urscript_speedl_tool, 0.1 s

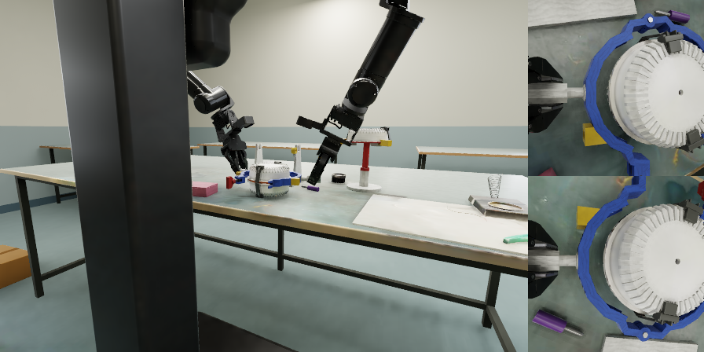R 158 160 826, -41 91 12, 26 -1 97, 21. L -85 156 967, 31 90 -31, -70 0 -71, 21. Camera 212, 0 18 98, 100 0 0

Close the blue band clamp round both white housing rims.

speedl(in_tool([-0.015, -0.001, 0.016, 0.00, 0.00, 0.00]), a=5) # right
rq_move(255) # right
speedl(in_tool([-0.011, -0.001, 0.017, 0.00, 0.00, 0.00]), a=5) # left
rq_move(255) # left
